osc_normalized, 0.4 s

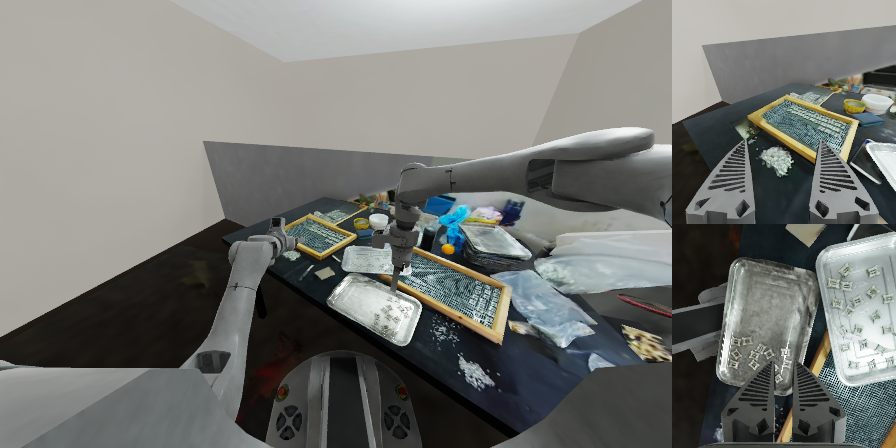R 281 -187 84, 0 0 -100, 93 -38 0, 33. L 511 231 138, 90 0 -44, 0 -100 0, 119. Base. Camera -241 23 595, 89 0 -45, 0 -100 0

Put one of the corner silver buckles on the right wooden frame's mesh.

[0.023, 0.046, -0.170, -0.003, 0.005, -0.029, 0.44, 0.000, 0.000, 0.000, 0.000, 0.000, 0.000, -0.98, 0.000, 0.000, 0.000]
